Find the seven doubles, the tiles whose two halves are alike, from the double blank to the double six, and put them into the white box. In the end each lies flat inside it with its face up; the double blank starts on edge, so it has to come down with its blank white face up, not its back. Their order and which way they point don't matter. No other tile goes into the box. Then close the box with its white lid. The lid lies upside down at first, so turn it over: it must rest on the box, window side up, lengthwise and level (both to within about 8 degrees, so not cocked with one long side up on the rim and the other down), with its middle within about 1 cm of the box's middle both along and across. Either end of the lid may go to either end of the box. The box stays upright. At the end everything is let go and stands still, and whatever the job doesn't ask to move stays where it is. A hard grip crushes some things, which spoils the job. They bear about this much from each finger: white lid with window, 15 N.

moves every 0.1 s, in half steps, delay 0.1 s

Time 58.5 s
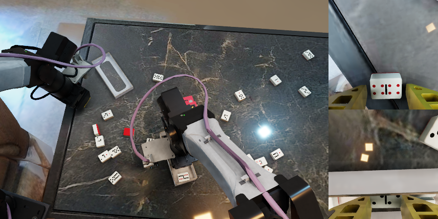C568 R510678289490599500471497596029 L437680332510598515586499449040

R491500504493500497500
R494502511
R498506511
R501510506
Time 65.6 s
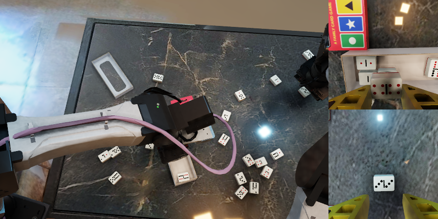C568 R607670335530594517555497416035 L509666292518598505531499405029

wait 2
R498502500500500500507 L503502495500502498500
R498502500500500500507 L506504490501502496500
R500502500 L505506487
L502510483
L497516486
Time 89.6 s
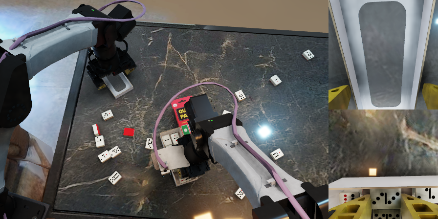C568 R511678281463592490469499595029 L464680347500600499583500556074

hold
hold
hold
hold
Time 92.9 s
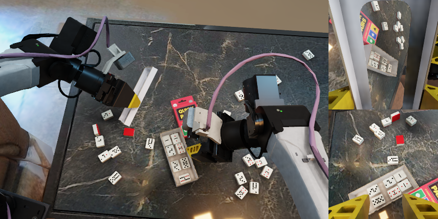C568 R516645290424564510519508598034 L485645311584547474530419450063

R477356544468538614500 L561354441594526377500
R465338555471528611500 L547368434586518387500
R457346555487518589500 L534390433569516407500
R454358549496514575500 L522408434557514424500
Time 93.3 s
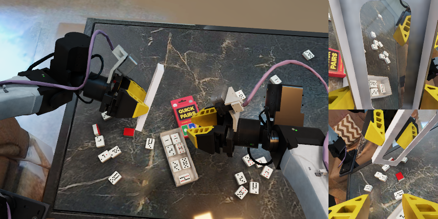C568 R515634296407527524533540586034 L493638308594523476499428430063

R454396533496508556500 L512424444544512441500
R455426520495506544500 L505442458534512458500
R463438510500504535500 L501452475526508470500
R472450502502502526500 L497460484520506479500
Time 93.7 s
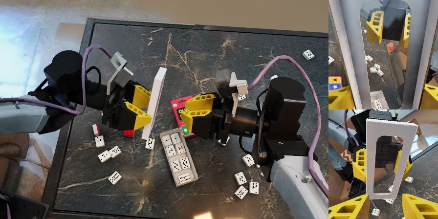C568 R511627301404511527529550581034 L496633302596507474483440422063

R484458500506502519500 L494470483517506484500
R492460500513504512500 L494478483513506487500
R498468500515504505500 L494480483514506489500
R498478498513504503500 L494482483514506489500
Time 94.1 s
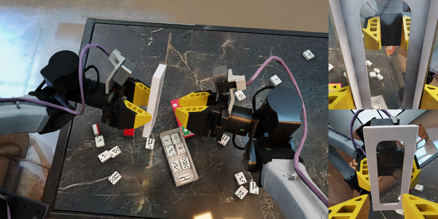C568 R508624302404503527524556579034 L496631302597504474481443420063

R498486498513504501500 L495482485512504491500
R498486498513504501500 L497482488510504492500
R498488498512504499500 L498482492508502492500
R498488500510502500500 L499484496509502494500
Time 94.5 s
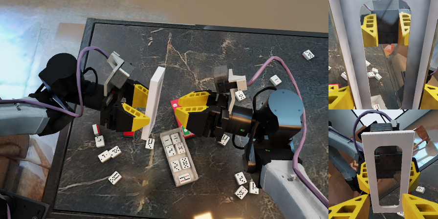C568 R508623301404502526523555580034 L496630301596502472478445419063

R500490502508502500500 L500488498505500497500
R500490500506502499500 L500492500
R500494500 L500494500
hold
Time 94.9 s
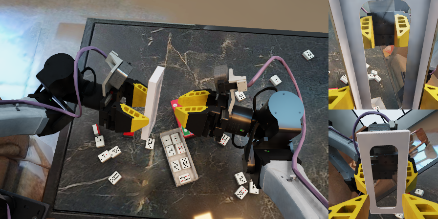C568 R508622302404501527524553582034 L496629300596501472476448418063

hold
L500504502
L500504502
L500504502
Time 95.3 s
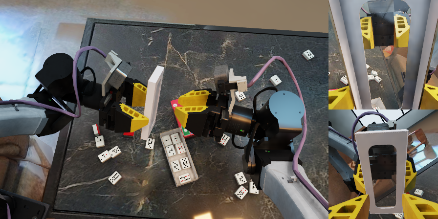C568 R508622301404502528524552582034 L496628300596501472476449418063

hold
hold
hold
hold
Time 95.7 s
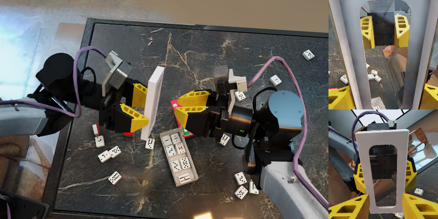C568 R508622301404502528524553581034 L496629300596501472476448418063

hold
R497496503502502502540
R491496504502502502540
R487498505502504502528
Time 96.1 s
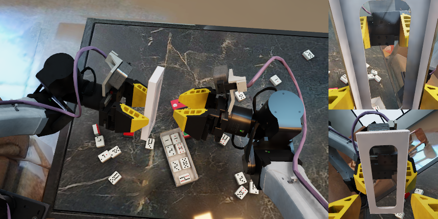C568 R507622301404502528525552582063 L496629300596501472477448418063

R485500507502504502507
R483502508
R483504508500504502500
R484504510498506502500
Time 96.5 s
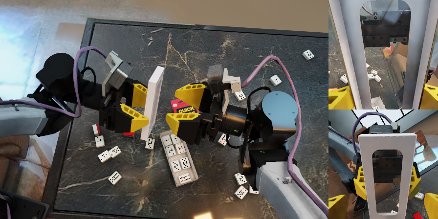C568 R505621302404501528525550583080 L496629300596501472477448418062

R484506510498506502500
R477510515497506503500
R467512520497506503500
R468512521495504503500
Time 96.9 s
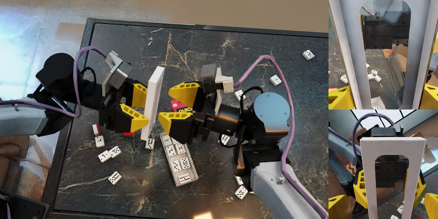C568 R501620302404500529526549583080 L496629300596501472477448418062

R470514523494504501500
R479508523
R482502520
R490506519
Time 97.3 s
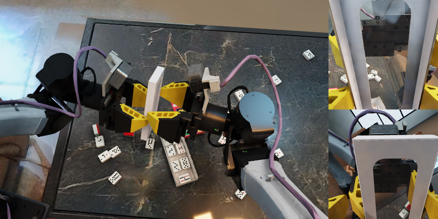C568 R496621303404500530526550583080 L496629300596501472477448418062

R495510515
R497510515
R499510515
R499510515
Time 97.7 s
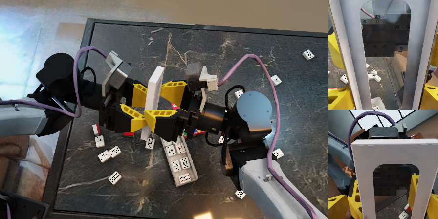C568 R495620303405500530526549583080 L496629300596501472476448418062

R499512515
R500510510
R499506506
hold
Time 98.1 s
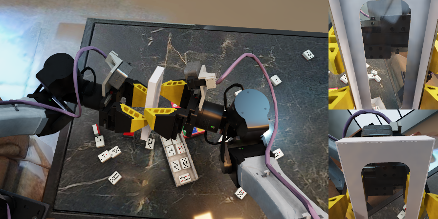C568 R495622305405501531527551582080 L496629300596501472476448418062

hold
hold
hold
hold
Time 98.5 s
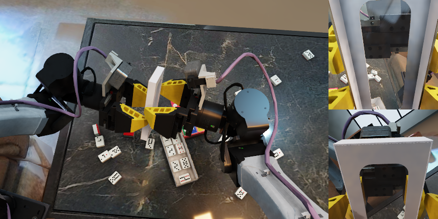C568 R495622305405501531527551581080 L496629300596501472476448418062

R500498500502498500495
R500498500502498500495
R500498498502498500495
R502500498500498500495
R501500496500498500495
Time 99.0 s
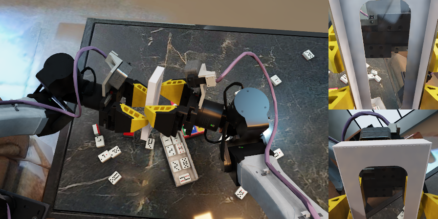C568 R495622305405501531527551582074 L496629300596501472476448418062

R501502496500498500495
R502500498500498500495
R502500498500500500495
R502500498500500500495
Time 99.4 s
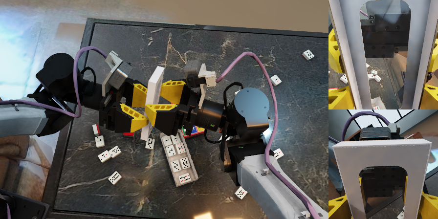C568 R495622305405501531527551582067 L496629300596501472476448418062

R500500498500500500495
hold
hold
hold
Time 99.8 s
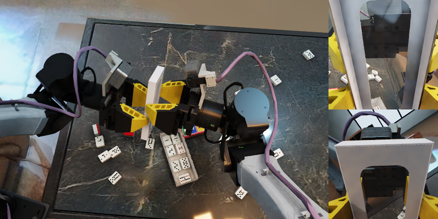C568 R495622305405500531527551582063 L496629300596501472477448418062

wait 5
L500500500500500500518
L500500500500500500518
L500500502500500500511
R502500500
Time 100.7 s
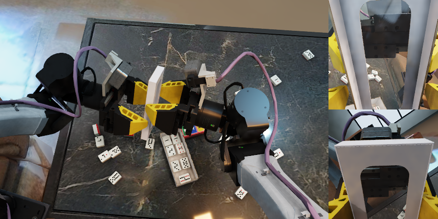C568 R495622305405500531527551582063 L496629300596501472477448418079

R517494494502500502500 L483498508
R532490489504498501500 L466498512
R542524468484494483500 L439496520
R549552452467492462500 L415496523502500500500
R539582428444490433500 L409486543504490499500
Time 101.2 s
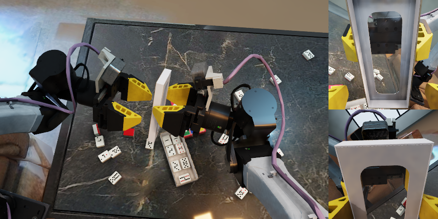C568 R499624304405505531529554579063 L490629304597501474479448417080

R530606415428490407500 L414480556508480498500
R532622423418500389500 L432478554507480496500
R543628425412508372500 L446484545505482497500
R552636419407514359500 L467494526502490498500
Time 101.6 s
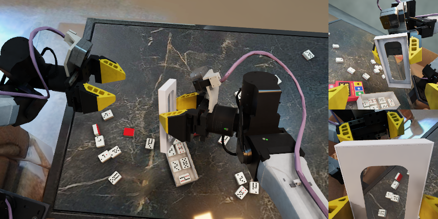C568 R503630301410532529543559569063 L478624314599500487488452413080

R561646415405518351500 L478498513
R571652413411522356500 L488498503
R581642414422524372500 L493502497
R577608432444522404500 L495504497
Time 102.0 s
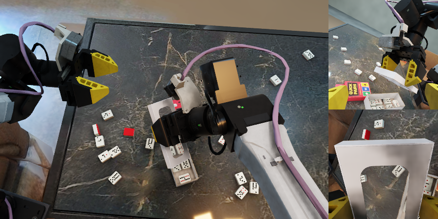C568 R504646295446583513578543546063 L475623317600499490491453412080

R560572456462518431500 L495504497
R534536478478510458500 L495504497
R516516488489504476500 L495504497
R509506494493502485500 L496506499
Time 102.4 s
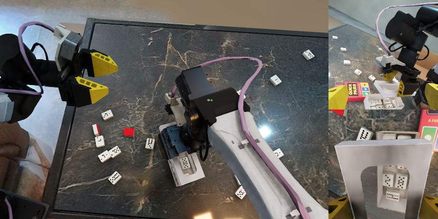C568 R511657289477597499591522534063 L474623317599499490490453412080

R505502495494502491500 L498504498
R503502495494502493500
R501502496495500495500
R501502494495500495500
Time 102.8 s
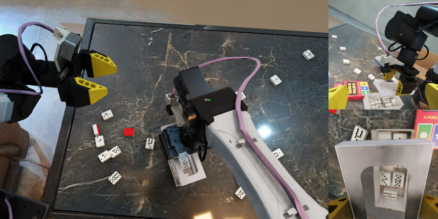C568 R512658289480598499592520533063 L474624317599499489490452413080

R501500494493500495500
R501500496495500497500
hold
R501500496
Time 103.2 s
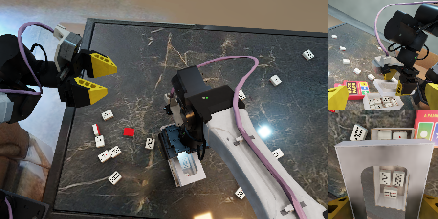C568 R512658288481598497592519533063 L474624317599499489490452413080

hold
hold
hold
hold
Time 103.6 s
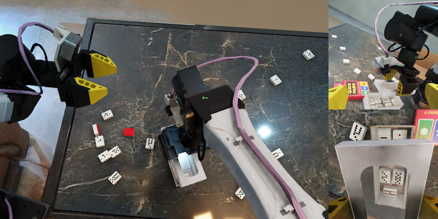C568 R512658288482598496593519533063 L474624317599499489490452413080

R503512512506502501500
R505524521513504501500
R506538519511504502500
R507548511509502502500
R506546507
R503544505504502501500
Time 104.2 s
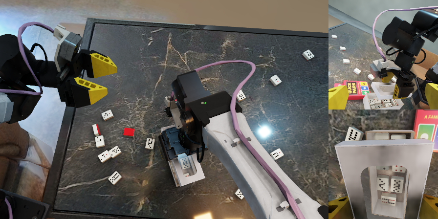C568 R512663289481598499593518533063 L474624317599499489490452413080

R503536505
R503532505
R498524502500500500500
R492518500
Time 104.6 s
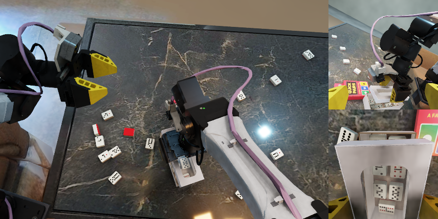C568 R512667289481598500593518533063 L474624317599499489490452413080

R490514502
R489510505
R489510507495500497500
R491510506493500495500
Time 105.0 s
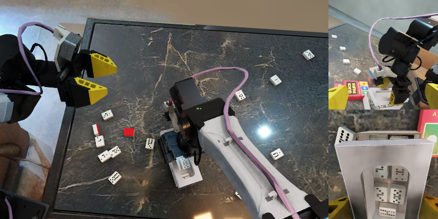C568 R511668289482598499593518533063 L474624317599499489490452413080

R492512508492502492500
R496514501489502486500
R496514501494502481500
R498512500497502478500
